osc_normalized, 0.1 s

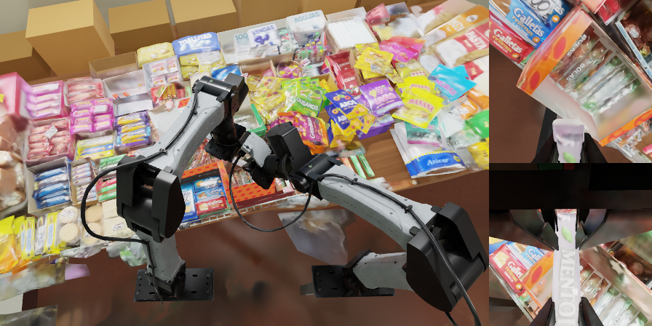R 285 35 248, 37 64 -68, 86 -51 -1, 16. L 313 81 251, -6 -7 -100, 86 -52 -1, 16. Camera -44 38 922, 45 1 -89, -2 -100 -2

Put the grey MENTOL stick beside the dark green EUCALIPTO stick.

[-0.014, -0.025, -0.002, -0.011, -0.007, 0.004, 1.00, 0.012, 0.021, 0.011, 0.001, -0.008, -0.012, 0.19]
